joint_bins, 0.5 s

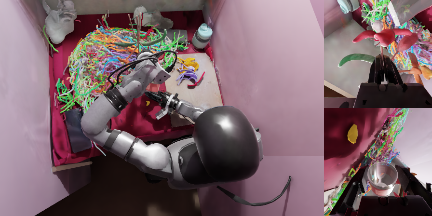R joints -42 -22 73 5 -82 19 1, 280 102 75, 57 80 -18, -36 44 82, 59. L joints -89 72 -61 -20 24 8 -64, 368 109 245, 72 -16 -68, -37 74 -56, 3. Camera 29 187 852, 22 -16 -96, -14 -98 13

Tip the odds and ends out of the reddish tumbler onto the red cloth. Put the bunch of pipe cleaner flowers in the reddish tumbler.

128 128 129 130 125 129 127 153 129 127 129 126 127 133 128 0
